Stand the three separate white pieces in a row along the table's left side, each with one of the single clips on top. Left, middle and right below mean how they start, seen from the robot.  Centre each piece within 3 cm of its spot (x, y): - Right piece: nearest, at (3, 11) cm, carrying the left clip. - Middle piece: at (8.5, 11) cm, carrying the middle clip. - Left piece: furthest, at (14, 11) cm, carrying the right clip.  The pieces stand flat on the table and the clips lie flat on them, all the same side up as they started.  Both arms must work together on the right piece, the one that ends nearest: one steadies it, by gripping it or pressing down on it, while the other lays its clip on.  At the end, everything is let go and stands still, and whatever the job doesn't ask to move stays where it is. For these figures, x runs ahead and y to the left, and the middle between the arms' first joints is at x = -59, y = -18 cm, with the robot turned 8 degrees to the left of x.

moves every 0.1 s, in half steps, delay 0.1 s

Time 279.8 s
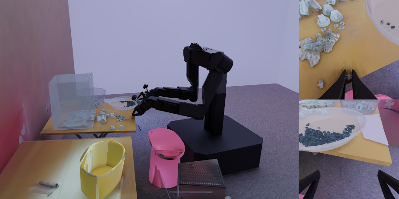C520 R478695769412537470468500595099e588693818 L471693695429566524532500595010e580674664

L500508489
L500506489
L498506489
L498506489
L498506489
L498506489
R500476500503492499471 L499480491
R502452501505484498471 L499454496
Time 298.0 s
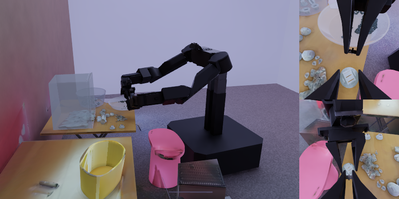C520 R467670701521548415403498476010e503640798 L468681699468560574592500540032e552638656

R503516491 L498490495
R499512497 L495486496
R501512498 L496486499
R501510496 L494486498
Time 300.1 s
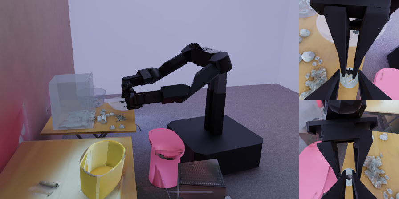C520 R468675696521549415403499476010e503640793 L468680698470560574593501538032e551636655

R504516501
R506518502
R506520502
R506520502
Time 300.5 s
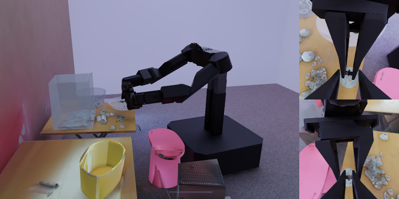C520 R468676696521549415403498476011e503640792 L468680698470560574593501538032e551636655

R503520503
R500500500500500500500
hold
R502500501
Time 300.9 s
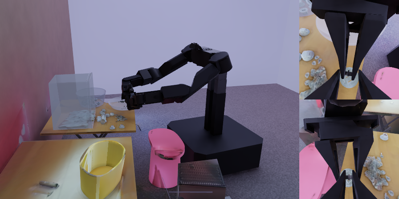C520 R468676696521548415403498476011e503640792 L468680698470560574593500538032e551636655

hold
hold
R501500503498500499514
R501500503498500499508
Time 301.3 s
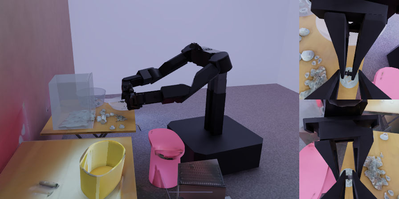C520 R468676696520549415403498476013e503640792 L468680698470560574593500538032e551636655

hold
hold
hold
hold
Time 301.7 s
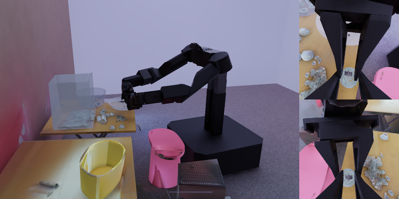C520 R468676696520549415403498476019e503640792 L468680698470560574593500538032e551636655

hold
R502492505
R503482510
R500474528
R497474548
R500480583500506500500
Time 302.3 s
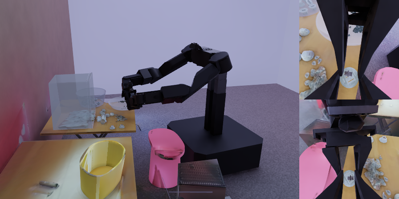C520 R468671698521548415403498475019e504642796 L468680698470560574593500538032e551636655

R507482603500508500500
R521492612502524501500 L500502487500494500500
R529492606504540501500 L502504477500490500500e518504479
R552488591502532505500 L506512460500484500500e533514467
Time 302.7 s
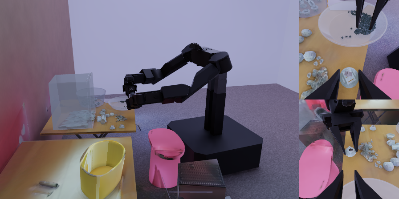C520 R467669718507550414400502493019e509649816 L466678697467558575591500540032e552636654

R552480574501526504500 L519536443491482495500
R537474550498518506500 L518534438499474496500
R529482536499512504500 L517530436499472497500
R514494520499506502500 L519526426498470499500
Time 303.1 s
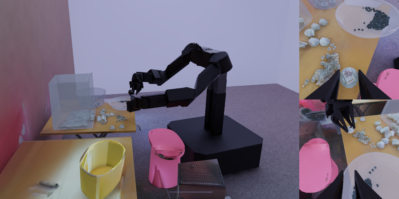C520 R473667731489551415401501513019e521657834 L467680686455560567583500556032e560640648

R510498508 L515522423500466500500
R501502504 L517524423500466500500
R501502504 L518526428500468500500
R502502505 L518524428499468497500
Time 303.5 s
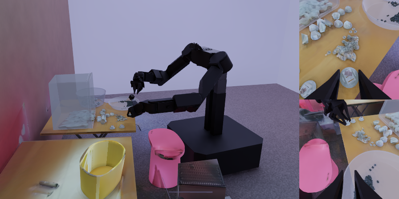C520 R475666733488551415401500515019e522657836 L467683669439559553566501575032e570646642

R502502505 L517524425499468497500
R502502505 L516524433500474500500
R501504504 L516528440499480497500
L507532462499490497500
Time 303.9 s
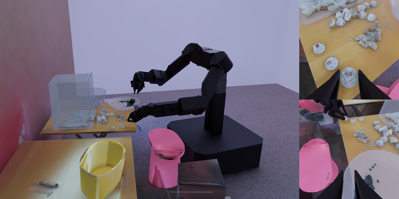C520 R475666733488551415401500514019e523657836 L468685654429559539549501587032e577649639

L499534478499498497500
L495544490498500493500
L488540498
L486532514
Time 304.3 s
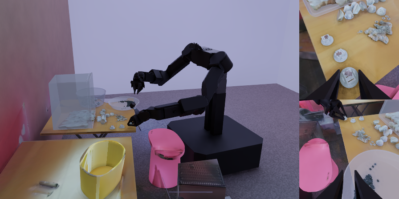C520 R475667733488551415401500515019e523657837 L468689649428559537546501589032e577648639

L493532514
L499526504
L502518501
L501510503
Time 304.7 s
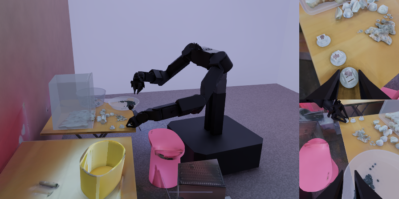C520 R475667733488551415401500515019e523657837 L466692651428559537546500589032e574648641

L501510504
L501510504
L501510504
L501510503
L501506503
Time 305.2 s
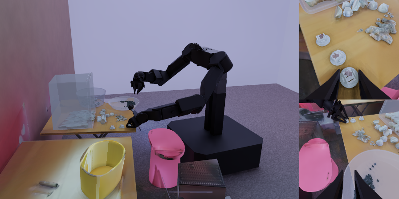C520 R475667733488551415401500515019e523657837 L466693651429560537546501589032e574648641

L502504501
hold
hold
L500502500500500500519
L500502500500500500519
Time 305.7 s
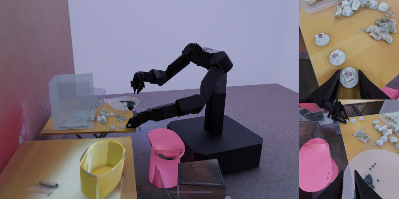C520 R475667733488551415401500515019e523657837 L466693651429560537547501588035e574648641

L500502500500500500512
hold
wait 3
L506480496
L509460493500498500500
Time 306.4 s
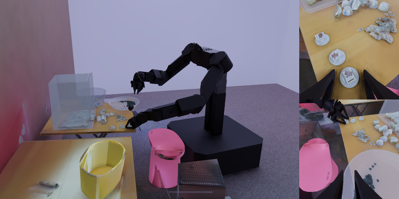C520 R475667733488551415401500515019e523657837 L466693651429561537546500589050e574648641

L524430485
L539410474
L562428459
L573442458
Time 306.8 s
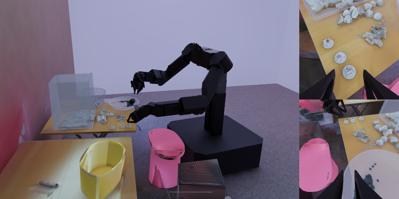C520 R475667733488551415401500515019e523657837 L471681648430561537546499589050e580648637

L562462469
L548470479
L525480494
L512490502
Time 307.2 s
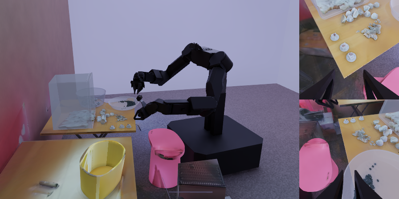C520 R475667733488551415401500515019e523657837 L480674642429560536546500589050e590648632

L509498499
L509498499
L509498499
L508498496
